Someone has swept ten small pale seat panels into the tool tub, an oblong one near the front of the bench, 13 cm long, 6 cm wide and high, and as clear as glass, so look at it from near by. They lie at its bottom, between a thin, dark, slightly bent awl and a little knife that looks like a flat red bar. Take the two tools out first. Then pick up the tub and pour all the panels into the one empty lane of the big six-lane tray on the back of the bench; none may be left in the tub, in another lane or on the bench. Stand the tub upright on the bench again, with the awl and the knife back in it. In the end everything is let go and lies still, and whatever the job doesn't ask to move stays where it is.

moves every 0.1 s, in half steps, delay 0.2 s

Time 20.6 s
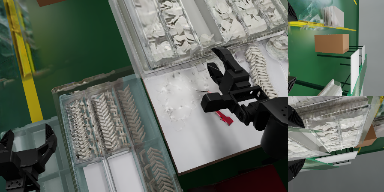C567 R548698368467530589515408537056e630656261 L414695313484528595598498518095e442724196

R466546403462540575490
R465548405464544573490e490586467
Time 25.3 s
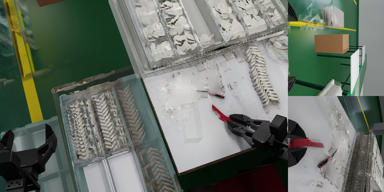C567 R569737330432546556564500577017e630671220 L414695313484528595598498518095e442724196

R459370479485450461490
R448384468485436455490e517444593
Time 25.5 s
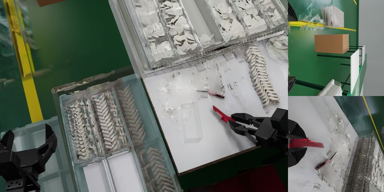C567 R568729328432556547558502581017e632665222 L414695313484528595598498518095e442724196

R436418471488436451490e507454626
R429442480494438450490
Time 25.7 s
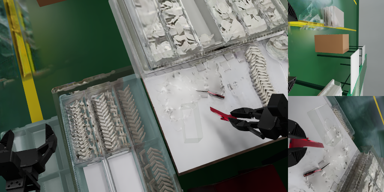C567 R564718324433569528541502591017e634658229 L414695313484528595598498518095e442724196

R425500483496448448490
R427544493500460448490
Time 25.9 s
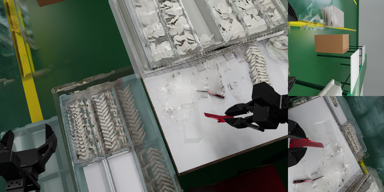C567 R557710321442581511519501598017e635653243 L414695313484528595598498518095e442724196

R436568487499474460490
R446572490501484474490
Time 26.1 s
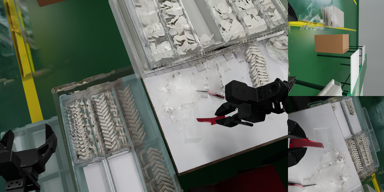C567 R550712321459591502503499600017e631649259 L414695313484528595598498518095e442724196

R471556489498492484490
R483536490497496492490
